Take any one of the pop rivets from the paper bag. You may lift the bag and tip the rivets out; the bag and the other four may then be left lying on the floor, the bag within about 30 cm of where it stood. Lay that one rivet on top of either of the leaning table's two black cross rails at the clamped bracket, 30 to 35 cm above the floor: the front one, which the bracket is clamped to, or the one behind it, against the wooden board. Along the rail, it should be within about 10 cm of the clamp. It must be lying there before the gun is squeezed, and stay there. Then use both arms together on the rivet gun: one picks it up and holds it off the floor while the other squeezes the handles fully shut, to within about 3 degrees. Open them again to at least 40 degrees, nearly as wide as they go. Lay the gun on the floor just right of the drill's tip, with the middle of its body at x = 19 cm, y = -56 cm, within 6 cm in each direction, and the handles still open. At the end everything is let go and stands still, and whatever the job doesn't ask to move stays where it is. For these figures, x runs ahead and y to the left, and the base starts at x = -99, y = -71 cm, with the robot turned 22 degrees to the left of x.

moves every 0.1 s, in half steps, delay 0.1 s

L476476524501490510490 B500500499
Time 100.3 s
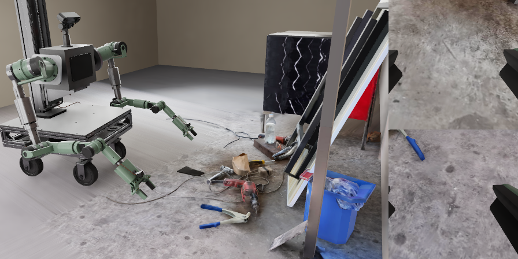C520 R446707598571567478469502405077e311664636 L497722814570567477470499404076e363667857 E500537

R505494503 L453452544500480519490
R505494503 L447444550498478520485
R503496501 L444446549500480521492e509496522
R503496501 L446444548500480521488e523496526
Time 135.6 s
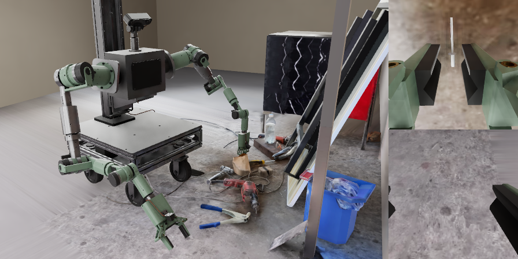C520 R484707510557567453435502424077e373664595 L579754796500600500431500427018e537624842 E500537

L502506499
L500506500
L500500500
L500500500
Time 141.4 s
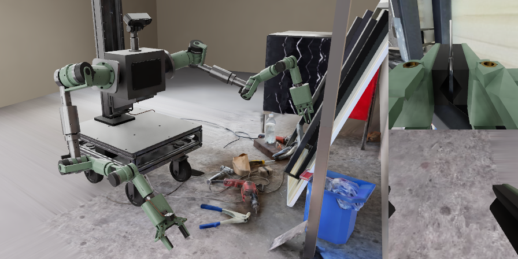C520 R483707510557567453435502424077e373664595 L650648690534594491591465476002e582608752 E500537

hold
hold
L509528495e496510498
L527590488e486528499
L535636492e480542501
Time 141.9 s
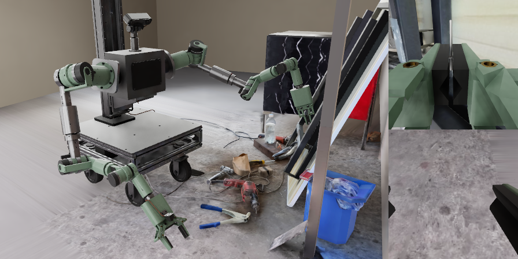C520 R483707510557567453435502424077e373664595 L653656689534594491591465477002e581610752 E500537

L526616500e483536501
L508550501e491516502
L500510503
hold
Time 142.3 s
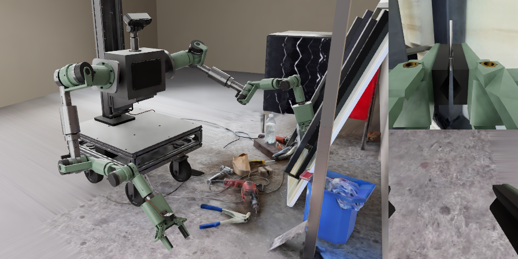C520 R483707510557567453435502424077e373664595 L655673691533594492591466477002e579615752 E500537

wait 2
L502502499
L502506499
L502506499
L502506499
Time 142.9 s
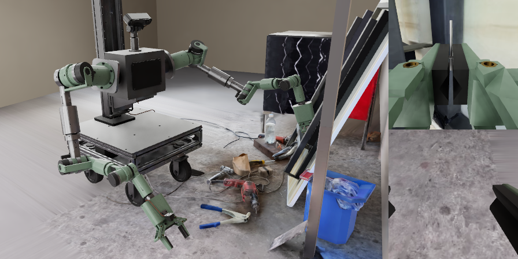C520 R483707510557567453435502424077e373664595 L656672690533594491591466477002e579615752 E500537

L502506499
L502506499
L503506500
L503508500
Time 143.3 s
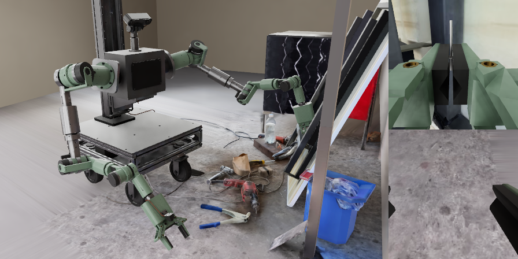C520 R483707510557567453435502424077e373664595 L656674690533594491591466477002e578615752 E500537

L502506499
L502506499
L503508497
L502506499
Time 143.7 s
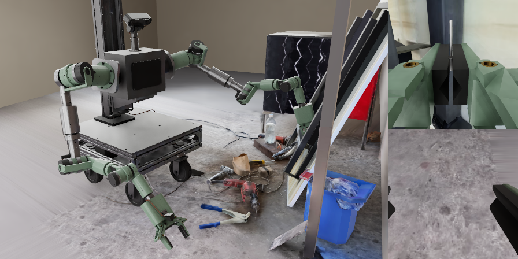C520 R483707510557567453435502424077e373664595 L657675690533594491591466477002e578615751 E500537

L502506499
L502508499
L500500500
L500500500
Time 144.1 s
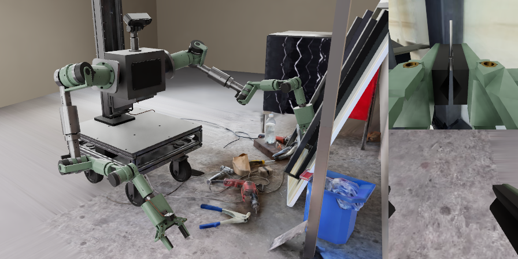C520 R484707510557567453435502424077e373664595 L657675689533594491591466476002e578615751 E500537

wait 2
L500500500500500500514
L500500500500500500510
L500502500500500500508
hold
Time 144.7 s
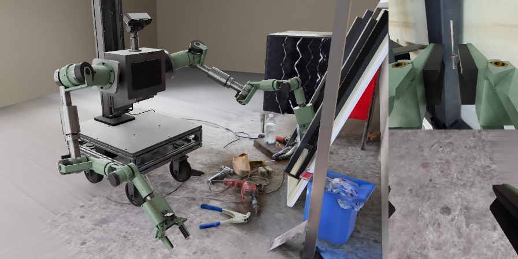C520 R484707510557567453435502424077e373664595 L657675689533594491591466476011e578615751 E500537

hold
hold
L484458503
L471414508
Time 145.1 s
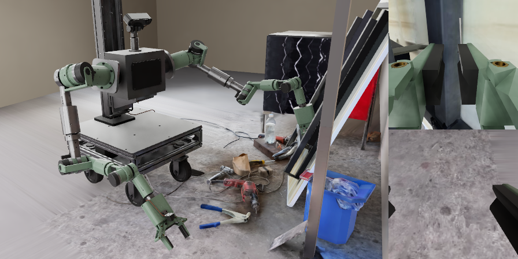C520 R484707510557567453435502424077e373664595 L655673690533594492591466476011e579615752 E500537

L455412514
L442420514
L432428517500500500509
L426434520500500500509
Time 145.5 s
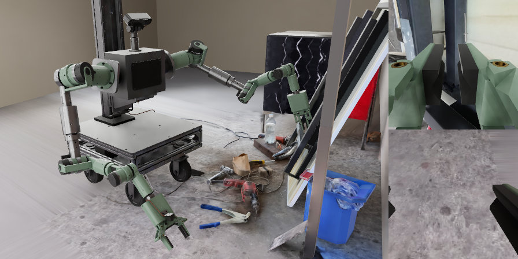C520 R484707510557567453435502424077e373664595 L643654692534594491591465477013e580614755 E500537

L424436518500502500512
L424436518500502500507
L424434518500500500509
L425434515500500500507
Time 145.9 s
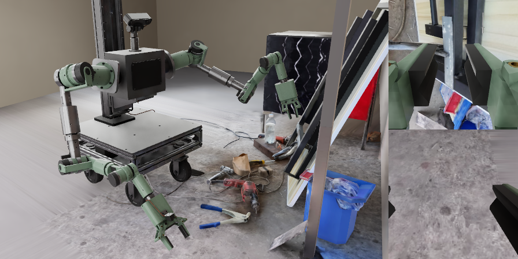C520 R484707510557567453435502424077e373664595 L627640697533594492591466477025e580614755 E500537

L425434515500502500510
L423434517500502500507
L458462509500500500505
L493490501e494502484
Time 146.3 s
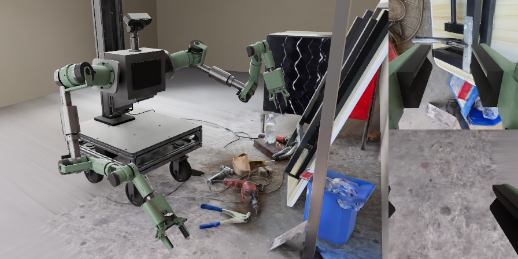C520 R484707510557567453435502424077e373664595 L613627700534594491591465476034e580612751 E500537

Le495504491
hold
hold
hold
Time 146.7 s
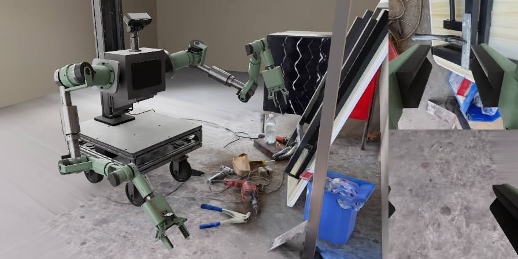C520 R484707510557567453435502424077e373664595 L613627699534594490591465477034e579612748 E500537

B502495495
B503490491
B505486487
B506483486
B506482483
B506481483
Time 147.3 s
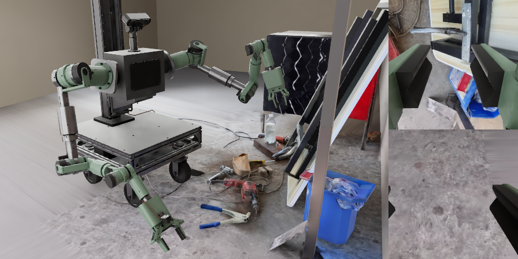C520 R479707505556567452434502425077e370664592 L611627692533594490590465475034e579612742 E500537

B506481482
B506481482
B506481482
B506481482
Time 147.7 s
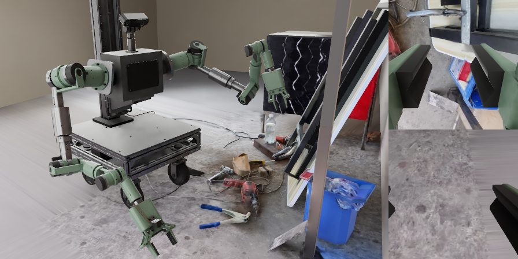C520 R470707498555567450432502427077e364664589 L609627680533594489589465472034e578612731 E500537

B506481483
B506481483
B505481483
B505481483
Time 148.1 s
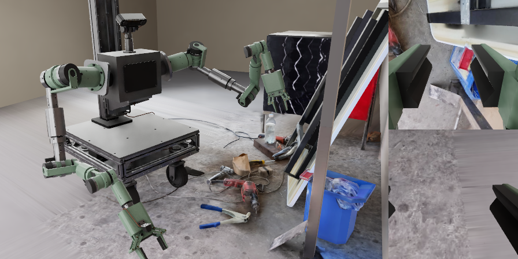C520 R461707491553567448429502429077e359664586 L606627669533594487588465469034e577612721 E500537

B505481483
B506481482
B506481482
B506481482
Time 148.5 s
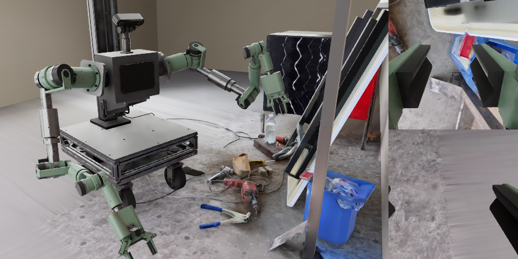C520 R452707485551567447427502432077e353664583 L603627658532594486587465466034e575612711 E500537

B506481482
B506481483
B506481483
B506481483
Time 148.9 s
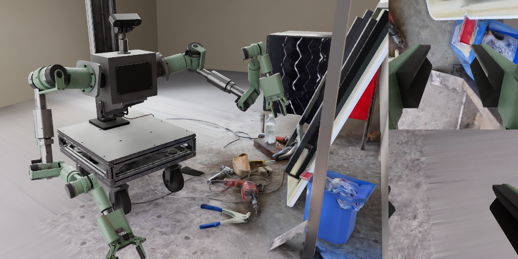C520 R443707479549567445425502434077e347664580 L599627647532594485586465463034e574612701 E500537

B506481483
B506481482
B506481482
B506481482
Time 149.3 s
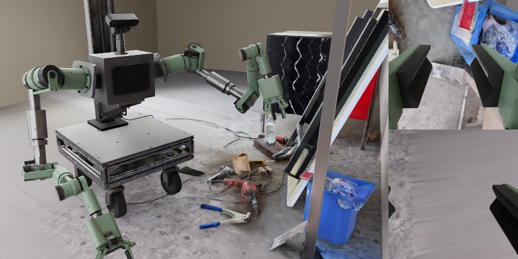C520 R434707473548567444423502437077e341664577 L595627636531594484585465461034e571612691 E500537

B506482482
B506482483
B506482483
B506481483
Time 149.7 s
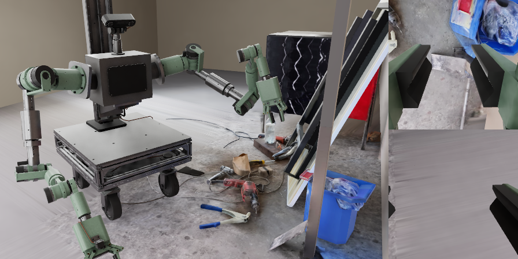C520 R425707468546567442421502439077e335664575 L591627625531594483584465458034e569612681 E500537

B506481483
B506481482
B506481482
B506481482
